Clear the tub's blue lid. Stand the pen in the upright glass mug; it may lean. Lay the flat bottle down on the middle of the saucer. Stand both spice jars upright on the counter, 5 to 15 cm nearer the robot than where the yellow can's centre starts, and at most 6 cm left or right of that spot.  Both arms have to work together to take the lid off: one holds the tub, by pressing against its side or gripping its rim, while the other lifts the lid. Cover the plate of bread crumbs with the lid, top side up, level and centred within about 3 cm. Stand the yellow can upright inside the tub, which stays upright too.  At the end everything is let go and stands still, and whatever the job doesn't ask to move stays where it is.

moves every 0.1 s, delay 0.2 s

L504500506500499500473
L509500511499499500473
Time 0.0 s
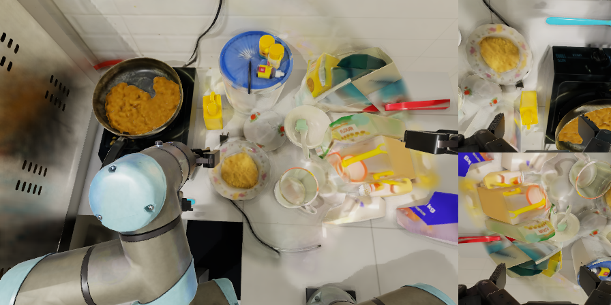C571 R587608294503587549400501503087 L476638298502589546400501502088

L521501527499497500474
L530501538498495500491
L540502551498494500500
L543501554497493500500
L546502557497493500500
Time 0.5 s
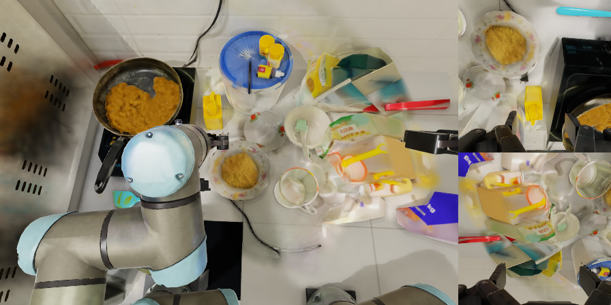C571 R587608294503587549400501503087 L483638308500589545400501498061

L546502557497493499500
L546503558497493499500
L545502557497493499500
L546503557497493500500
L546503557497493500500
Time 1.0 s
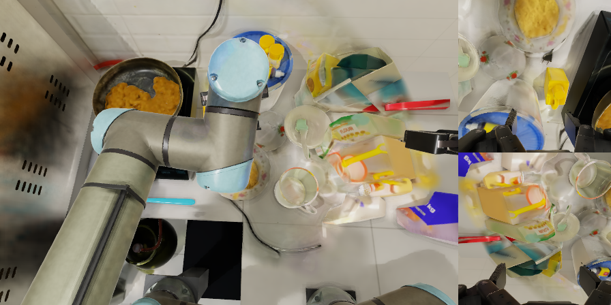C571 R587608294503587549400501503087 L503639334496591540401501487061

L546503557497493500500
L546503557497493500500
L542502552497493500500
L540503549497494500500
L528502534498496500500
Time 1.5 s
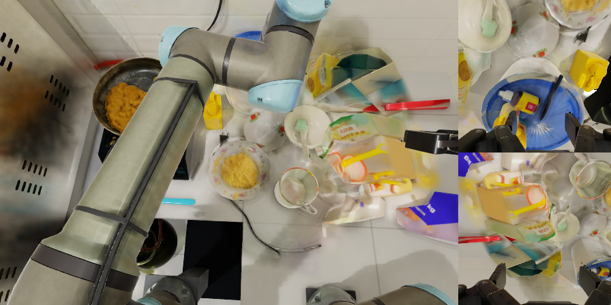C571 R587608294503587549400501503087 L523640360492593535403501475061

L520502524499497500500
L508501509
L504501504
hold
hold
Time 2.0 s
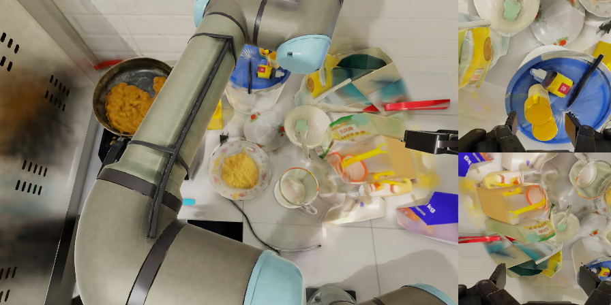C571 R587608294503587549400501503087 L533641373490594532405500470061

hold
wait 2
L500507503
L499515507
L498527511
L496533513
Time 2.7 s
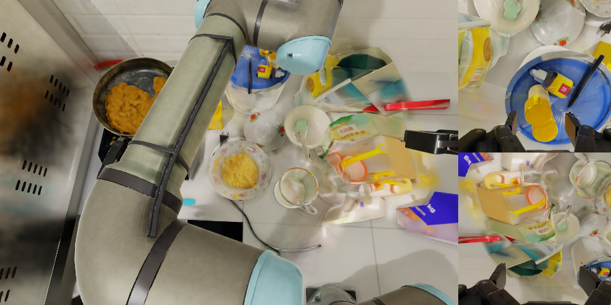C571 R587608294503587549400501503087 L533642373490594533405500470061

L495529511
L496523508
L497512504500500500460
L497507503500500500460
L497502502500500500460
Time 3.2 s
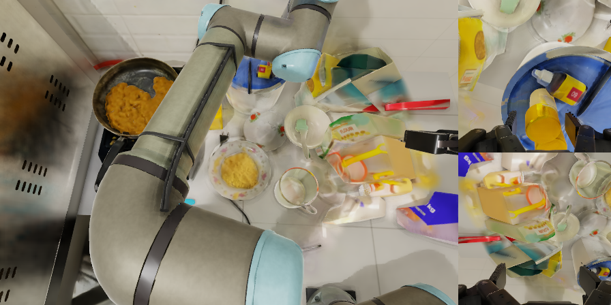C571 R587608294503587549400501503087 L533653377490594533405500470060

L497501501499500500460
L498501501499500500460
L498501501500500500460
hold
hold
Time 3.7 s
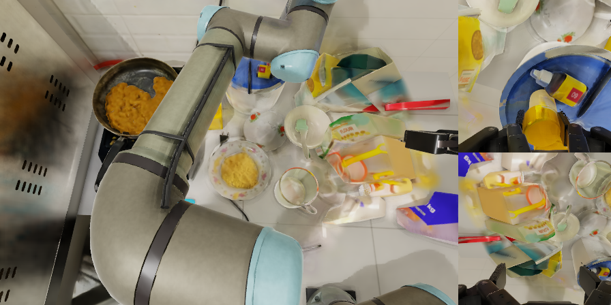C571 R587608294503587549400501503087 L532653377490594532404500470042

L499494499
L499486499
L497471497
L494460496
L481467485
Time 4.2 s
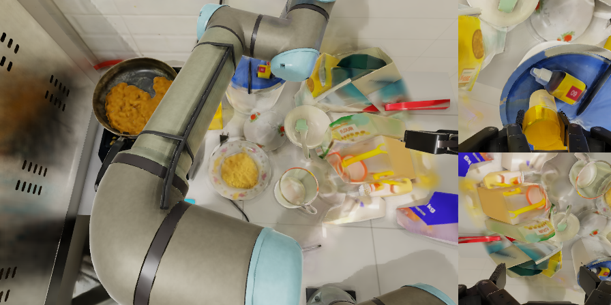C571 R587608294503587549400501503087 L532651378490594533404500470042

L470480476
L455493463
L449496458
L443500453
L444500454
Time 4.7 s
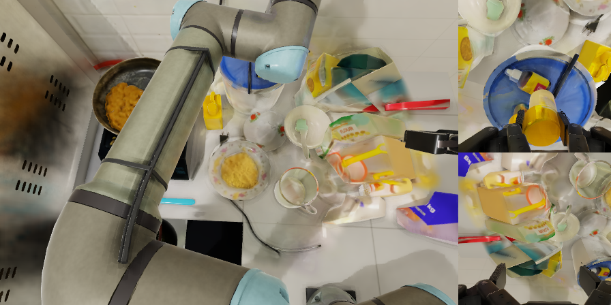C571 R587608294503587549400501503087 L520642368490594533405500470042

L443500454
L443500454
L447505456
L451510459
L465527471
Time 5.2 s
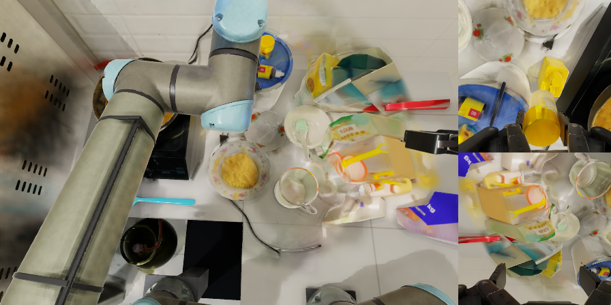C571 R587608294503587549400501503087 L495643347490594533405500470042

L476541480
L490559492
L496567496
L500573500
L500573499
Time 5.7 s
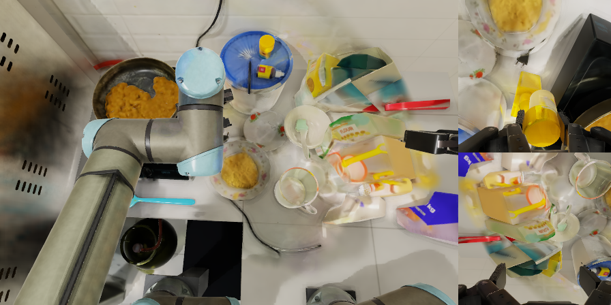C571 R587608294503587549400501503087 L482660336490594533405500470042

L500569500
L500564500
L500548500
L500534499
L500520500
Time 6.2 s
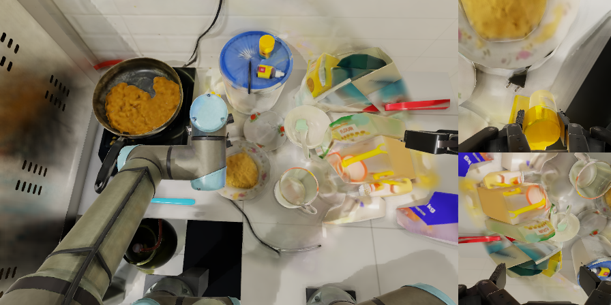C571 R587608294503587549400501503087 L482690336490594533405500470042

L500516500
L500509500499500500514
L500504500499500500514
L500500500500500500514
L500500500500500500508
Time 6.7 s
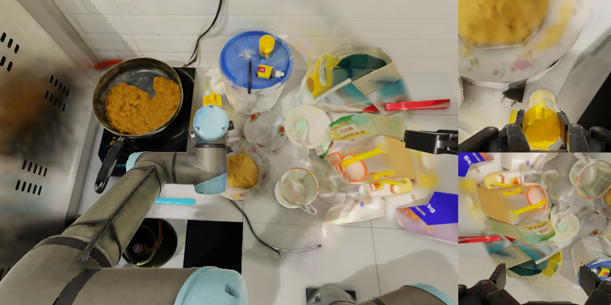C571 R587608294503587549400501503087 L482699336490594533405500470042

hold
hold
hold
hold
L500491501
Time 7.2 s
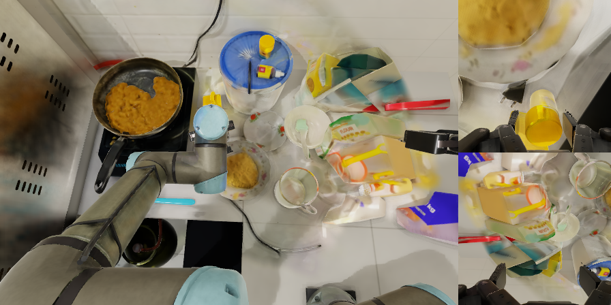C571 R587608294503587549400501503087 L482699336490594532405500470055

L500483501
L500461501
L500446500
L500429500
L500424500
L505422505499506501505
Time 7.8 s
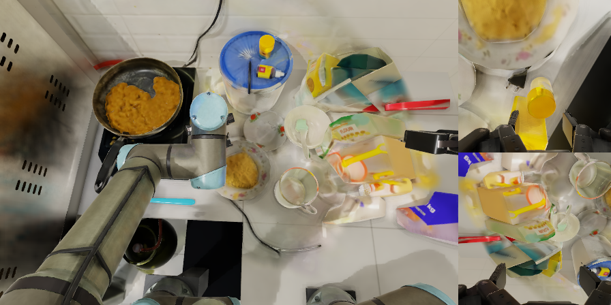C571 R587608294503587549400501503087 L482685336490594532405500470055

L510424510498512502505
L524435525494529505500
L536445535491541508500
L545459545488552510500
L547467546487554510500
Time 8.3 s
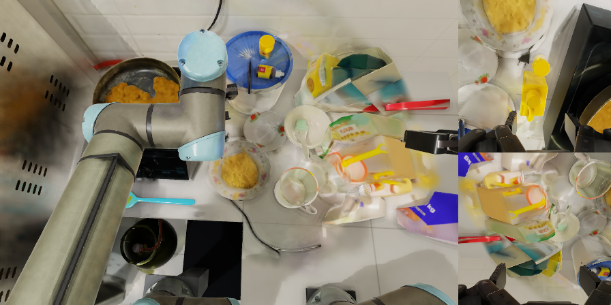C571 R587608294503587549400501503087 L486652342493595530400495492061

L549477549486556510500
L550483550486556510500
L551492552487556511500
L551497553487556511500
L550502550488553510500
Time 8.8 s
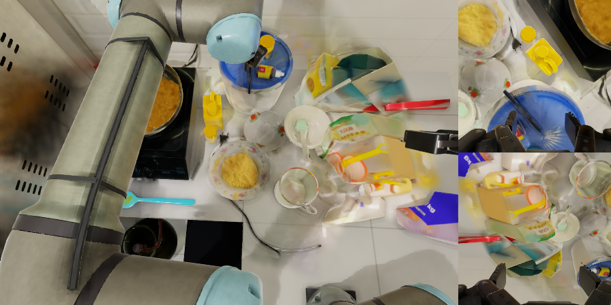C571 R587608294503587549400501503087 L507639364496599513431488571061

L547502547488550509500
L535503533491536507500
L524504523494525505500
L511503508497510502500
L506502503499505501500
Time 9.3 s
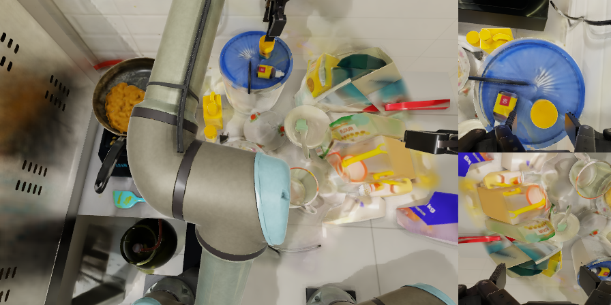C571 R587608294503587549400501503087 L525639385487599501498498600061

L503501498
L503501499
L503498499
L502499499
L502500499
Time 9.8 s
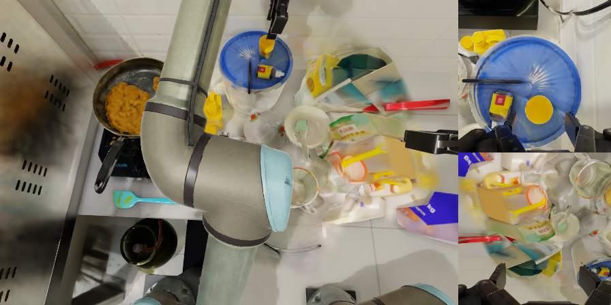C571 R587608294503587549400501503087 L527640387486599500504500600061

hold
hold
hold
hold
L499508501
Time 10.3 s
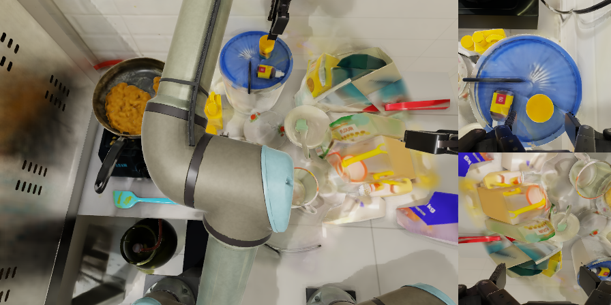C571 R587608294503587549400501503087 L527640386486599500504500600061

L497517501
L495529501
L493533501
L493530501
L494522501
L496509501500499500460
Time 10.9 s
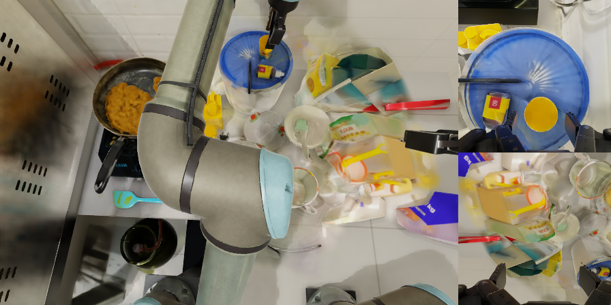C571 R587608294503587549400501503087 L527650386486599501505500600061

L496503501500499500460
L497499502500500500460
L497500501500500500460
L497500501500500500460
L497501501500499500460
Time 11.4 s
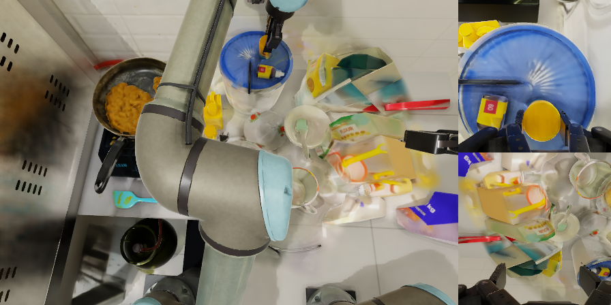C571 R587608294503587549400501503087 L526654386486599501505500600043

L497500501
hold
hold
hold
hold
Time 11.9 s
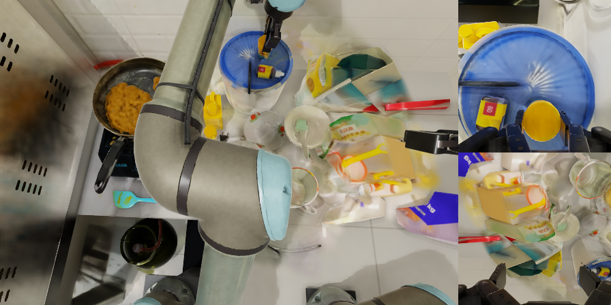C571 R587608294503587549400501503087 L525654387486599501504500600043

L500493500
L500485500
L498471497
L495465495
L483472482499499500490
L474481471500497499490
L461495454500496499490
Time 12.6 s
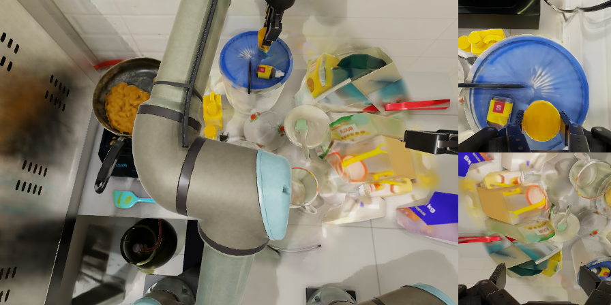C571 R587608294503587549400501503087 L524644385486599500504500600043

L456497449501496500490
L451500444500496500490
L451501445500495500490
L451502445500495500490
L452500445500495500490
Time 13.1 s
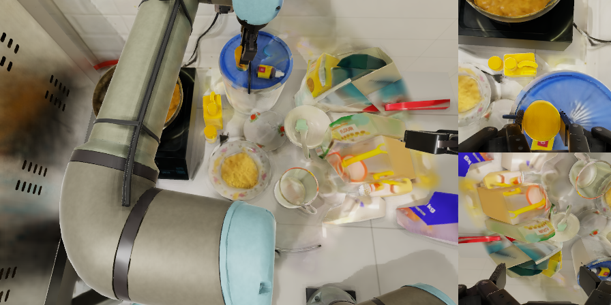C571 R587608294503587549400501503087 L506642364486599499498500600043

L451501445500496500490
L451500445500495500490
L454505448501496500490
L456508451501496500490
L467526464
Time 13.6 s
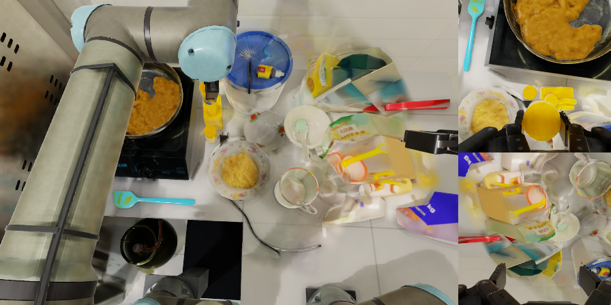C571 R587608294503587549400501503087 L484643339486599498491501600043

L477540474500498500490
L491560489
L496567495
L500574501
L500575500
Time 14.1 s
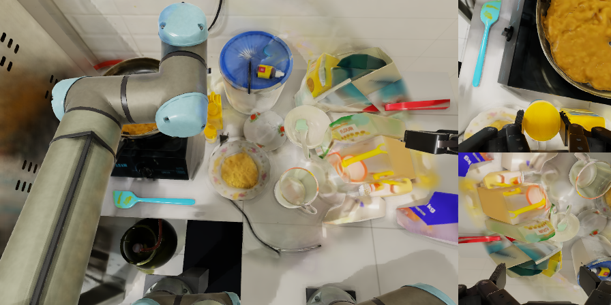C571 R587608294503587549400501503087 L472659325486599498487500599043

L500571500
L500566499
L500549500
L500537500
L500522500
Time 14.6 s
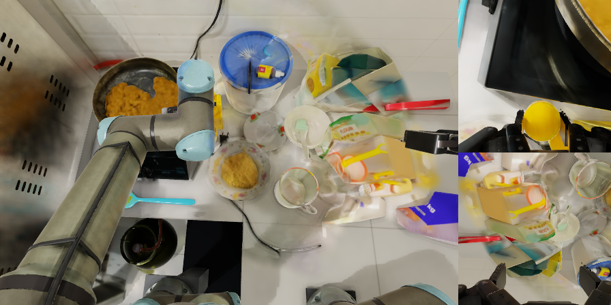C571 R587608294503587549400501503087 L472690325486599499487500599043

L500518499
L500509500499500500514
L500505500499500500513
L500501500500500500513
L500501500500500500506
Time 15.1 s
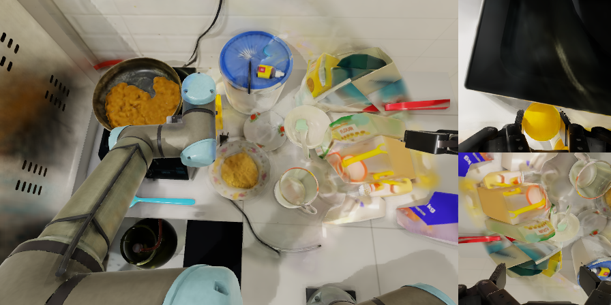C571 R587608294503587549400501503087 L472699325486599498487500599046

hold
hold
hold
hold
R495503504500500500460 L501493500
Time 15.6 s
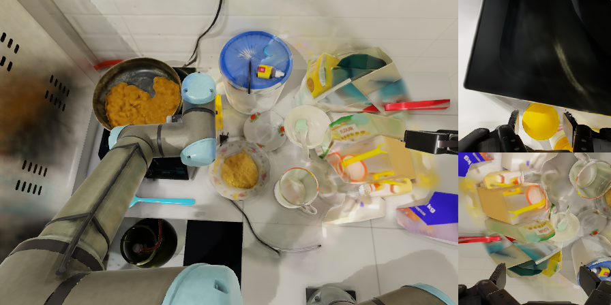C571 R587608294503587549400501503087 L472699325486599498487500599056

R490506508501500500460 L500484500
R476514520502500500460 L500461500
R467520528502501500460 L500444500
R456526538503501500470 L500428501
R452528541503501500478 L500424501
